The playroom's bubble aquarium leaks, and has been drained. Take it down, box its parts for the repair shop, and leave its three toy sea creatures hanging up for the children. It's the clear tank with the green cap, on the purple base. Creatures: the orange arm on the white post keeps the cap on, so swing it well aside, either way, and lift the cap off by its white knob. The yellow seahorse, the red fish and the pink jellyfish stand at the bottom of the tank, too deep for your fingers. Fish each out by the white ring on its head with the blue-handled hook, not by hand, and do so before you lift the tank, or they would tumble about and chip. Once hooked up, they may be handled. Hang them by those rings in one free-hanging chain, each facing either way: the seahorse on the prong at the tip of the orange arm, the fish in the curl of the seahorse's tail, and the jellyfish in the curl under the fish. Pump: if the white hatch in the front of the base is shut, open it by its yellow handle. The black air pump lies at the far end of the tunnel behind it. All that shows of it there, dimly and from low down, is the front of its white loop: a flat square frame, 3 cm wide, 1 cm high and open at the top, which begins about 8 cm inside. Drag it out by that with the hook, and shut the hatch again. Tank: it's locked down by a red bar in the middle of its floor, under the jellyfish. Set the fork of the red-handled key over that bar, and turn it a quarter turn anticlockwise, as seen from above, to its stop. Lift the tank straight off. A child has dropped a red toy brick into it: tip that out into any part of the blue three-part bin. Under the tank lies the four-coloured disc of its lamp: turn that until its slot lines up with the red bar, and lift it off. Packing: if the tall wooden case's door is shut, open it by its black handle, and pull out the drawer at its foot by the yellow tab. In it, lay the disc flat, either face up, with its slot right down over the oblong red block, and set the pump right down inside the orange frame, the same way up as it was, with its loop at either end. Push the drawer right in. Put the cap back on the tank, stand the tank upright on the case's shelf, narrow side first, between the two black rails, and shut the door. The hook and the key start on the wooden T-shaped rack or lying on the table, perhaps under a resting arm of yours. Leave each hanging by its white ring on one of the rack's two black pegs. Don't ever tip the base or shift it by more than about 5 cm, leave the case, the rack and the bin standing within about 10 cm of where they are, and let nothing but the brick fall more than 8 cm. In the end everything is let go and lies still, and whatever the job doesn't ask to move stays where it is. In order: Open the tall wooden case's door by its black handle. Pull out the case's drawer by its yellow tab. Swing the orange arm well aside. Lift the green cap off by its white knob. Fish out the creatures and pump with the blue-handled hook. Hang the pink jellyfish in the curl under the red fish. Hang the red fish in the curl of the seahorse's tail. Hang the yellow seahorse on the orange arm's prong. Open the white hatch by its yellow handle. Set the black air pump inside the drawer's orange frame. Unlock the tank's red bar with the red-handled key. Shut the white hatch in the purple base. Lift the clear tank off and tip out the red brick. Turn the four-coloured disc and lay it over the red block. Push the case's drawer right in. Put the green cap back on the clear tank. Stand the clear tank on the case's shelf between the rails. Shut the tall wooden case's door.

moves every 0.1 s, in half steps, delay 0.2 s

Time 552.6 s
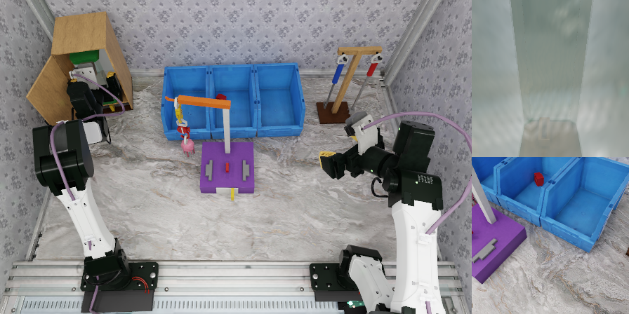C561 R558668354449550570581500559093 L386699431481514597598500519085

L513434424514502503500
L508442445513502505500
L509456448510504503500
L510468450508504502500
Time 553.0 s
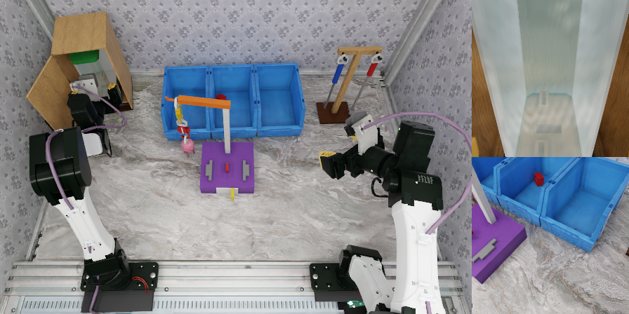C561 R558668354449550570581500559093 L389697423481514597598500519085

L513474445505504503500
L507468456505504503500
L505464462508504502500
L503466463508504502500
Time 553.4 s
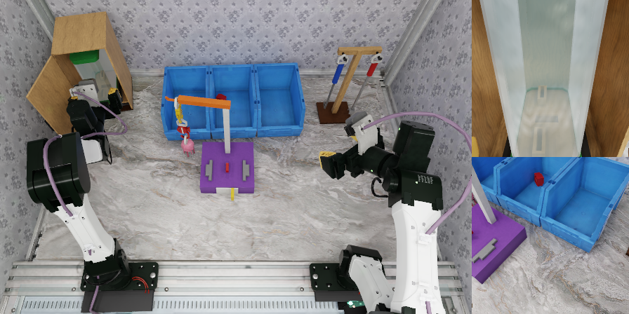C561 R558668354449550570581500559093 L390696417482514597598500518085

L502474460505502503500
L502474460
L501472462505502503500
L500474472505500503500
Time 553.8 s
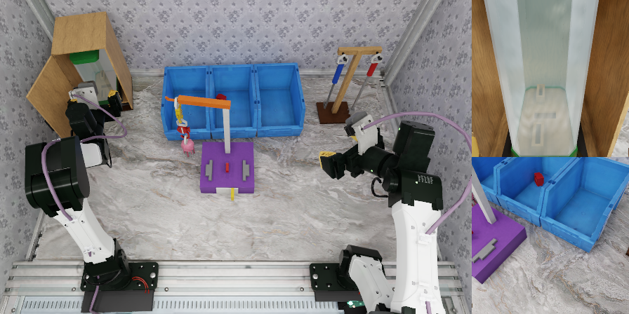C561 R558668354449550570581500559093 L391695415483513598598499517085

L496478482503498502500
L497480485
L495480484
L495482484
